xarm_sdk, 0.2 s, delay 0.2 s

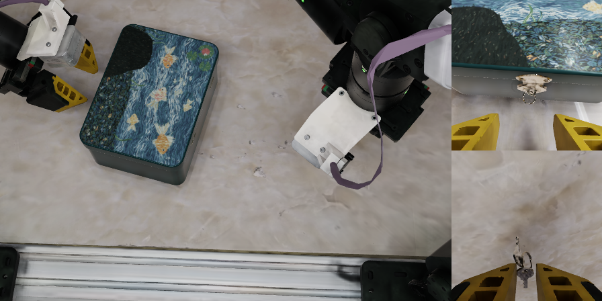R 189 -198 113, 18 -12 -98, 63 77 2, 12. L 246 148 45, -14 -74 -65, -98 18 2, 39. Camera -104 -49 709, 37 1 -93, 4 -100 0
right.set_servo_cartesian([189.0, -198.4, 113.4, 179.0, 12.3, 140.3])
right.set_gripper_position(111)
left.set_servo_cartesian([246.0, 147.9, 45.0, 178.4, -49.3, -98.9])
left.set_gripper_position(352)

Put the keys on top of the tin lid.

right.set_servo_cartesian([189.4, -146.5, 130.1, 179.1, 12.1, 144.5])
right.set_gripper_position(0)
left.set_servo_cartesian([249.1, 181.3, 70.8, 177.9, -46.3, -93.5])
left.set_gripper_position(549)
